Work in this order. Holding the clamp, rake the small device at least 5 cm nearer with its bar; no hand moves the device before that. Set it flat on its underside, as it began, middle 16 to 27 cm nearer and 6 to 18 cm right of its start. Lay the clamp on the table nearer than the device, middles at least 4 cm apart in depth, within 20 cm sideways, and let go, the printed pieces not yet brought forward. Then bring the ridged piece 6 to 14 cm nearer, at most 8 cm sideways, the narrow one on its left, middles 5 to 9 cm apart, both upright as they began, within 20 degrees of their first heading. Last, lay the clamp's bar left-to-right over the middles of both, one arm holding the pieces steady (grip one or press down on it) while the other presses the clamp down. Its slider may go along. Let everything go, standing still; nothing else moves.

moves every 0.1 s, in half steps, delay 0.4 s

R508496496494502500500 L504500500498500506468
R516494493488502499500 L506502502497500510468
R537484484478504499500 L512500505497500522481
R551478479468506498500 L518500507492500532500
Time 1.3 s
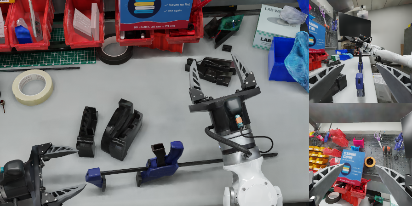C554 R538656396476453585597490522077e558717259 L471695350597487521522505403077e400680261

R558466471468508496500 L518492505494500534500
R558464471466508496500 L516492507494498536500
R558462471466508498500 L518494507494500536500
R558456471468508498500 L520492507494500536500
R558458473468508498500 L522492507494500536500
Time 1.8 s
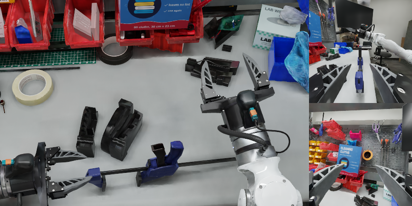C554 R545656394478474594598494521077e562717259 L474696351597506522522503402045e397675260

R564464474466508496500 L522490507494500534500
R539468486484506497500 L516488507499500518500
R547494485468508492500e705364486 L518490505499502518500
R555500479458508491500e697328482 L516502505494500526500
R561500480460510492500e655338483 L522490503497504520500
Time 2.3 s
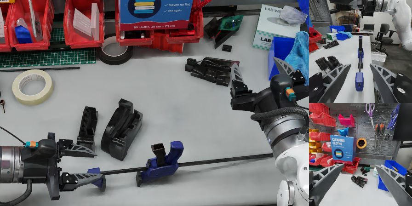C554 R559647387483505598599500517077e576706267 L479698353588543521523500403045e395665263

R569500480462512492500e623344481 L518492503497502518500
R567496480466512492500e589364481 L514498505497500518500
R557488485476512493500e555396485 L516494503499502514500
R536484494488508493500 L514496503499502512500
R518492497490502497500 L510496503497502510500
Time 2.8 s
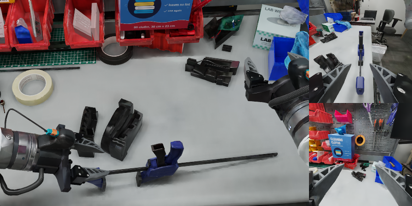C554 R565645384484525596599502516077e604685267 L482698354579559518523500403045e398660268

R514492497494502500500e515462491 L508496502498500506500
R516492497494504498500 L510498503497500512500
R514496495492502498500 L512502503497500518500
R514492495492502500500e513458491 L520494505497502520500
R514494497494502500500 L514494503497502514500
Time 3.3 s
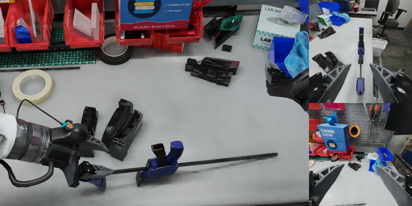C554 R573644382490538592599501511077e615667265 L484697355573566517522500402045e401656272

R510494501 L512494503
hold
hold
hold
hold
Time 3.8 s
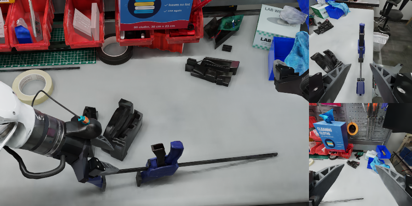C554 R575642381491544590600501510077e617660263 L486697355564575514522500402045e405652276

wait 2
L506508502
L514516503
L528534502
L534542500
L528532496
L524526495
L524524499500502498500
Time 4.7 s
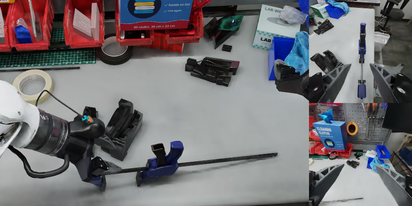C554 R576642381491544589600500509077e617659263 L489700357564576516523501403045e406653277

L524524497
L518520497
L514516499
L512514499
L512514499
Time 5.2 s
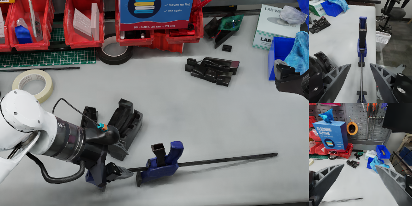C554 R576642381491544589600500509077e617659263 L494706357564576515522501402045e408656279

L512514499
L512514499
L508508498
L506504496498502500460
L504502498498502500460
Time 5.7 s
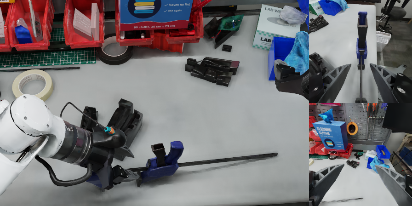C554 R576642381491544589600500509077e617659263 L497710358564575515522501402045e410658280

L502502500500502500470
L502500500500500500489
hold
hold
hold
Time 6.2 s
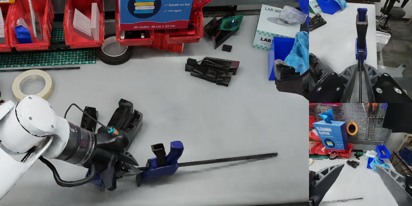C554 R576642381491544589600500509077e617659263 L498711358564576514521500402008e411658281

L500486498
L500474498
L500438500
L500410502504500498496
L487408521512500501496
L472420534516500505496
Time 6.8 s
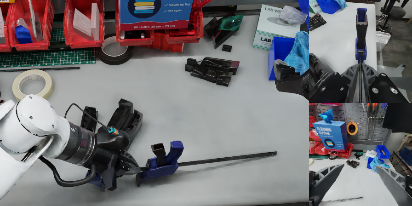C554 R576642381491544589600500509077e617659263 L498711357564576513521499402005e411658281

L457450550521496509496
L453470555525496512496
L453486549521496511496
L453486551521496509496
L451486553523496509496
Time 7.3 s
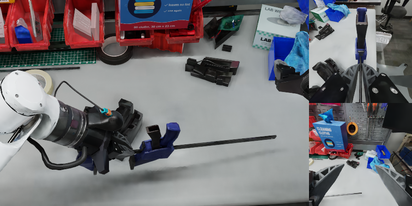C554 R576642381491544589600500509077e617659263 L494694361561577519521507403005e411650281

L447488553523496511496
L447488553523496511496
L449488555523496511496
L449488555521496511496
L449488555523496509496
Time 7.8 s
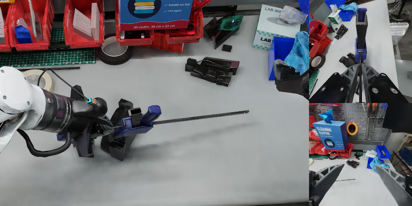C554 R576642381491544589600500509077e617659263 L483692374552577536522529407005e409648279

L449486555523496509496
L447492551521496511496
L449494553523496511496
L447492555523496511496
L449494549519496509496
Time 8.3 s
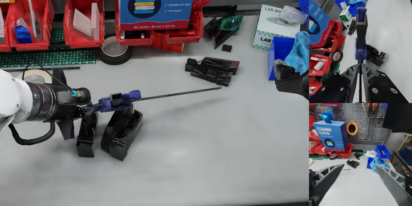C554 R576642381491544589600500509077e617659263 L470690388543573553520550416005e407647278

L468496530512496505496
L474496525512496505496
L474494529514498507496
L472496526512498505496
L477496523510498505496
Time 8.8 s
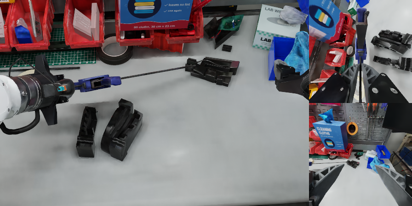C554 R576642381491544589600500509077e617659263 L458689401535565567516567427005e406649277

L481496519508498504496
L485494515506498502496
L493494510
L496496508504500500496
L493494512506500502496
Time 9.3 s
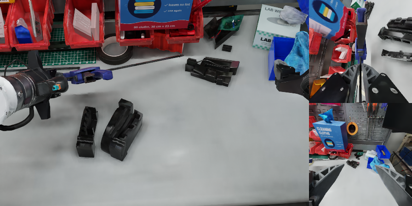C554 R576642381491544589600500509077e617659263 L452688407530560574513574434005e406650277

L489496513
L489494513506500502496
L495494510
L498496504
L498496502
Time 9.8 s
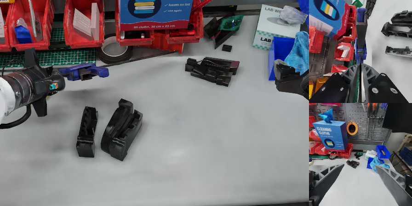C554 R576642381491544589600500509077e617659263 L450688409529558576512576437005e406650277

L500496502
L500496502
L500496502
L500496502
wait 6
L506502502498500504496
L514504505496500508496
L524504507493500512496
L529504512491500513496
L541502518495502510496
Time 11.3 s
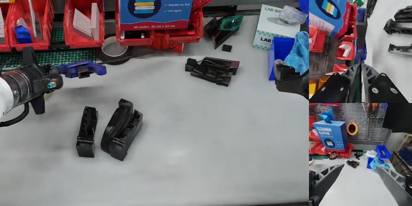C554 R576642381491544589600500509077e617659263 L449688411528557577511578438005e407650278

L551498525
L554500527
L556502531
L557502523
L551502513
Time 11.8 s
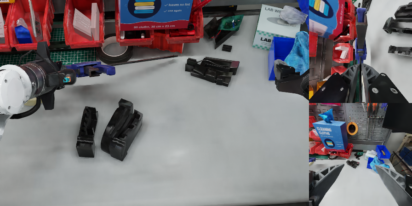C554 R576642381491544589600500509077e617659263 L455690415523563574505575434005e416648284

L539502492496500500496
L525504477
L530500470490498495496
L530498468485496491496
L538494468483496489496
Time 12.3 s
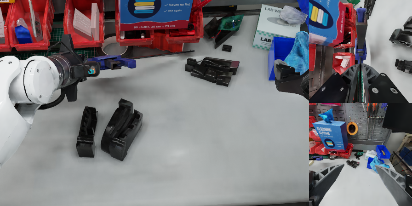C554 R576642381491544589600500509077e617659263 L466690419523563574505575434005e425647289

L544496465481496489496
L542498462481496489496
L542498460481496489496
L538498460479496489496
L537498458479496489496
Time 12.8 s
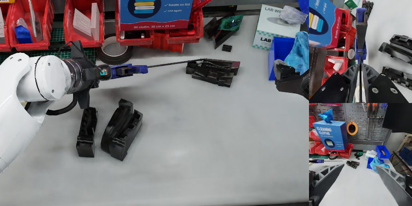C554 R576642381491544589600500509077e617659263 L474691412525570567513566426005e426646290

L535498458479496489496
L535498456479498489496
L531498454479496489496
L529500454479496489496
L527500452479496491496
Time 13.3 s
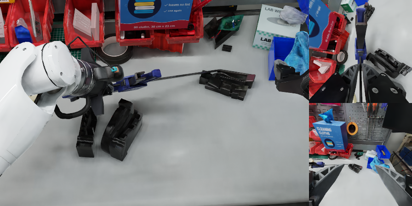C554 R576642381491544589600500509077e617659263 L482691402529579554523549416005e430643291

L525498451479496491496
L523498449479496491496
L521500449479496489496
L517500453481498491496
L509500458482498493496
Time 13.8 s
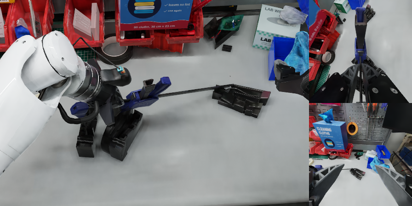C554 R576642381491544589600500509077e617659263 L489691389536585538531527409005e431641291

L506498466486496493496
L503498480492498496496
L503500482494500498496e494486496
L503502480492498498496e494484496
L501496482492498498496
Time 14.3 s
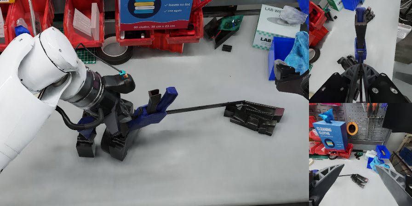C554 R576642381491544589600500509077e617659263 L493691379541588526536511407005e431641291

L499496484494498498496
L501500482492500496496
L503500480492500496496
L503500484494498498496e496486496
L501502490e498484496
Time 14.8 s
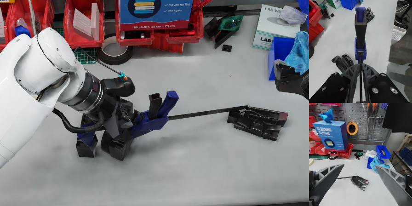C554 R576642381491544589600500509077e617659263 L494691375543588522538505407005e429639290

L496498496
L498498498
hold
hold
hold
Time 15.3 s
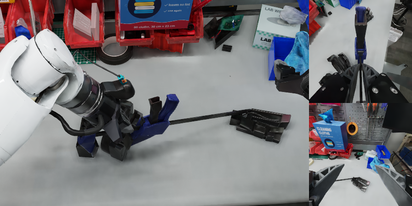C554 R576642381491544589600500509077e617659263 L494692372544588519538501408005e428637289

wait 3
L500498498500498498496
L500496500502494494496
L506512502505494486496
L508534500507498480496
L518544493505504480496
L529542490505506482496e475536490
L551524487503510490496e504512502
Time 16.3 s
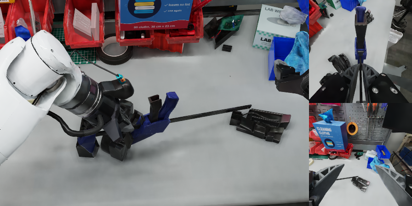C554 R576642381491544589600500509077e617659263 L495690372547586521540501408005e426638288

L561512484498512498496
L577502487500514498496
L581500485500514500496
L579502483500514500496
L581500483502514500496
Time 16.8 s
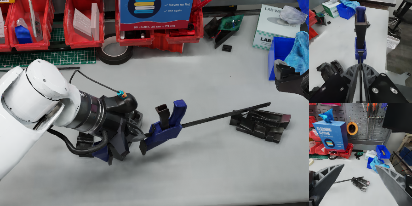C554 R576642381491544589600500509077e617659263 L503698371559578522536500407005e421646287

L555500489500510500496
L555500489500510500496
L563500490502512502496
L581500481500516500496
L559498488500510500496
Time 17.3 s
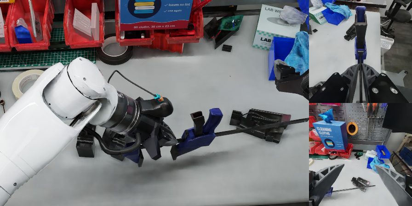C554 R576642381491544589600500509077e617659263 L521698367561577515525499403005e432646292

L555510489502508502496
L557518489502510500496
L557518485500510500496
L535532490498506502496e532506504
L518538495
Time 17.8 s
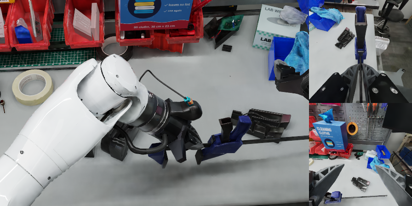C554 R576642381491544589600500509077e617659263 L534698365562578510516500401005e443646295

L510536497
L510530495
L510526495
L508518494
L504514496
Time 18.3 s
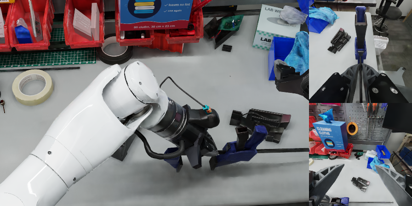C554 R576642381491544589600500509077e617659263 L543704364562578507511500401005e451647295

L502516498
L502518498
L500520498
L500516500
L500510500500502500526
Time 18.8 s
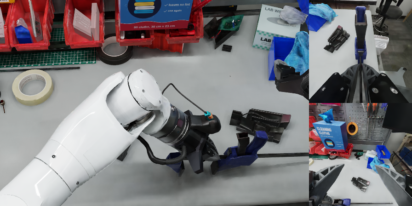C554 R576642381491544589600500509077e617659263 L544708363562578507511500401005e452649296

L500506500500502500526
L502506498500500500518
L502508498
L500508498
L498506498
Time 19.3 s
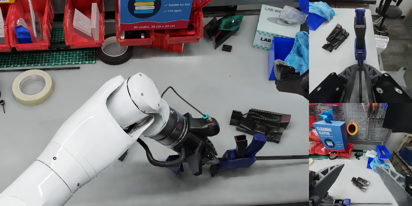C554 R576642381491544589600500509077e617659263 L544711363563577506510500400019e452651296

L498504500
hold
hold
hold
hold
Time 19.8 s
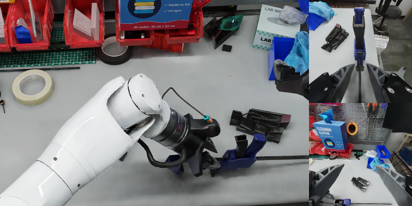C554 R576642381491544589600500509077e617659263 L544711363563577506510500400029e451651296

L494486498
L486474497
L472444500
L460424502500498500500
L447432513502486500540
L441454518502478500540
L433478522500472500532
L428488526500466500514
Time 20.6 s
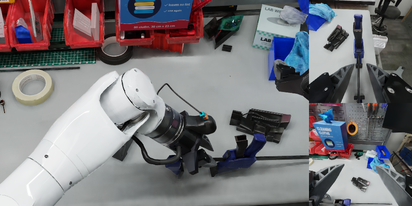C554 R576642381491544589600500509077e617659263 L539703362562578506510499401029e446648295

L426496524500464498505
L424500524500464498500
L425506522498464500500e441508476
L429508522498464500500e449504477
L424508524500464502500
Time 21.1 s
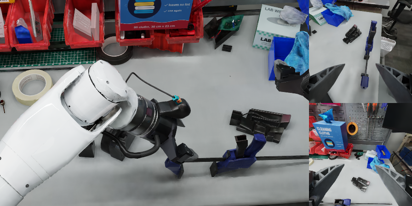C554 R576642381491544589600500509077e617659263 L525697367559578521534500406075e432646292

L429510522500466500500
L457512509498480500500
L457516511498480500500
L445520519500470500500e475498482
L457518511500480500500e479488485
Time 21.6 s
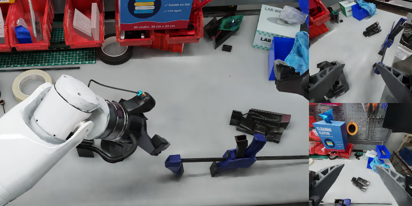C554 R576642381491544589600500509077e617659263 L507698374549578539563500422075e419649287

L459514508500482502500
L459508516500478500500
L463516512498480500500
L476514507498488500500e490474491
L484510503500492498500e492464492
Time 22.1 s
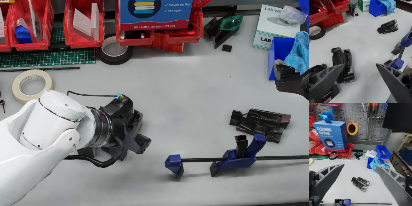C554 R576642381491544589600500509077e617659263 L496703378539579548577500437075e414649283

L475498509502490500500
L477496509502490500500
L484504505500492500500
L488506503500492500500e500478498
L488508503500492500500e500474498
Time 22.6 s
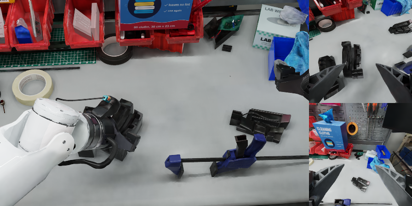C554 R576642381491544589600500509077e617659263 L488706380532579552585499448075e411647281

L486498505500494502500
L490496507500494500500
L494500504
hold
hold
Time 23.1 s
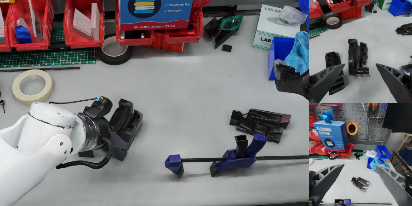C554 R576642381491544589600500509077e617659263 L484707382528579555589500455075e411644280

hold
L506512508
L509522517
L513536519
L513538519
L513534517e523498515
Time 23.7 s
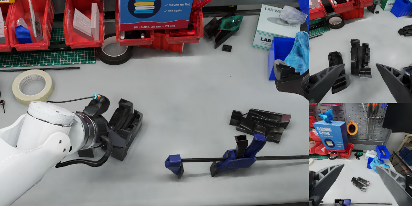C554 R576642381491544589600500509077e617659263 L483707382527579556590499457075e411644281

L511528515e519492513
L509512511
L509506511
L506510508
L506516506
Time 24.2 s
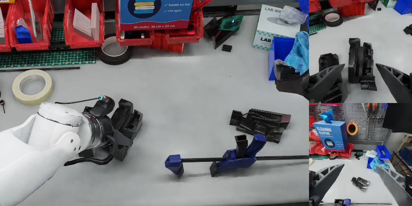C554 R576642381491544589600500509077e617659263 L485716387527579555590499457075e415645284

L506516506
L506514506
L504512504
L504508502500502500460
L502504500500502500460e506488502
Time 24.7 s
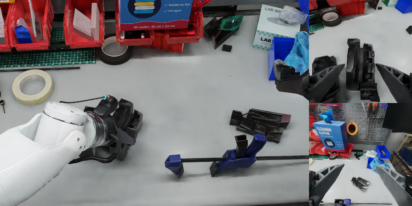C554 R576642381491544589600500509077e617659263 L486718390527579556590499457075e418645286

L500504500500500502460e504488500
L500502498500500502460
L500502498500500500460
hold
hold
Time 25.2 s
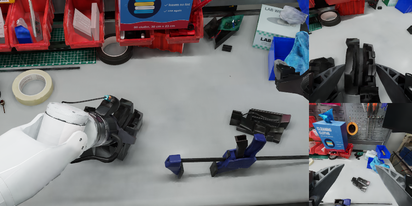C554 R576642381491544589600500509077e617659263 L487719391527578556590500457064e419645286

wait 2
L500494492
L503484484
L508482464500496500490
L513482451502492500490
L518486441502492498490
L513488445502494498490
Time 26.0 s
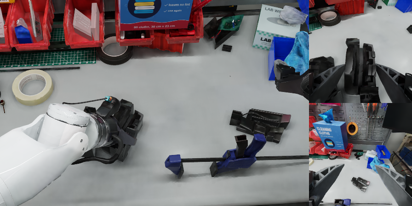C554 R576642381491544589600500509077e617659263 L488719389527579555590500456064e418645285

L508488462502496500490
L508488472502496498490
L510488475502494498490
L507490476
L507488482
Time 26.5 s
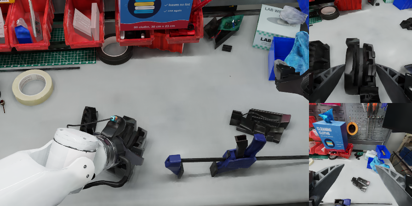C554 R576642381491544589600500509077e617659263 L490719376523579556592500462064e413644282

L505488490502496498490
L502490496
L504494498
L502498498
L502504496
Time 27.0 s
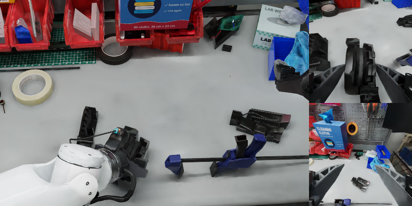C554 R576642381491544589600500509077e617659263 L492719369522579557593500464064e411643281

L500506496
L500504498502500500514
L500504498500500500513
L500502500500498500510
L500496502
